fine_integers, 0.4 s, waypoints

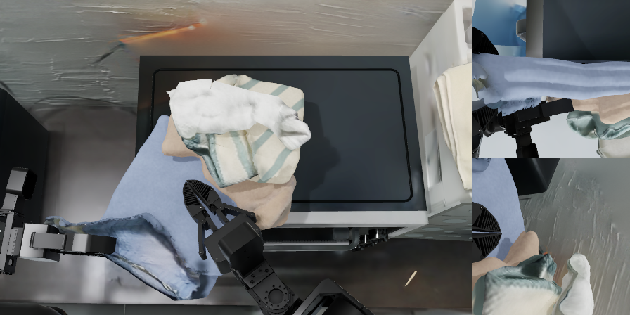R 314 -156 422, 77 56 -31, 59 -81 0, 0. L 229 -23 375, -6 -100 0, -1 0 100, 45. Camera 140 -210 1209, 28 -2 -96, -1 -100 2
31438,-15622,42197,-21699,-7047,-15779,0,22851,-2318,37517,15701,-531,-447,4465

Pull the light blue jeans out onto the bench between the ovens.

31020,-15815,42063,-21731,-7024,-15780,0,24824,3602,37633,15701,1,-30,0
